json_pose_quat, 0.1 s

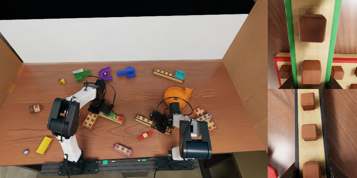R 223 -168 19, 25 58 -78, 89 -46 -5, 32. L 320 178 44, 3 11 -99, -92 39 1, 32. Camera -150 -30 964, 56 -2 -83, -4 -100 0
{"right": {"position": [0.223, -0.168, 0.019], "rotation": [0.193, -0.809, -0.484, -0.270], "gripper": 0.032}, "left": {"position": [0.320, 0.178, 0.044], "rotation": [0.043, -0.552, 0.832, 0.035], "gripper": 0.032}}

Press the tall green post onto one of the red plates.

{"right": {"position": [0.224, -0.168, 0.019], "rotation": [0.191, -0.802, -0.488, -0.286], "gripper": 0.000}, "left": {"position": [0.324, 0.179, 0.044], "rotation": [0.049, -0.541, 0.839, 0.030], "gripper": 0.000}}
